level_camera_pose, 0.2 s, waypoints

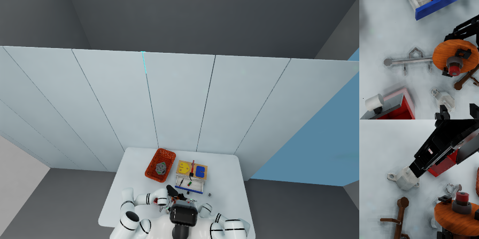R 10 1284 317, -55 74 39, -10 -52 85, 30. L -67 1256 238, 5 100 2, 78 -3 -63, 42. Camera 1340, 1 73 68, 100 -2 0
R502821329445574539490448585030 L483814310505600502578497437042

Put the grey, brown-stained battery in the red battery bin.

R502821329445574539490448585001 L481812310519598509580490441028
